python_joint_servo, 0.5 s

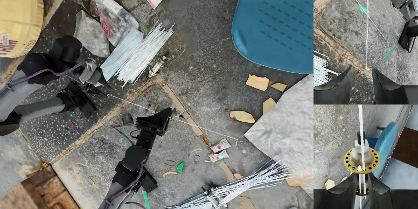R joints 22 84 48 5 -11 -98, 408 -89 176, 71 49 -51, 40 31 86, 16. L joints 1 88 67 -57 59 34, 271 120 181, 12 -85 -51, -68 -45 58, 32. Camera 654 -82 758, -41 6 -91, 69 -64 -35
right.servo_j([0.376, 1.466, 0.836, 0.082, -0.197, -1.711])
right.gripper.move(0.016)
left.servo_j([0.017, 1.539, 1.168, -0.995, 1.022, 0.590])
left.gripper.move(0.032)

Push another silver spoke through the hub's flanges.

right.gripper.move(0.000)
left.servo_j([0.026, 1.526, 1.130, -0.995, 1.046, 0.598])
left.gripper.move(0.033)
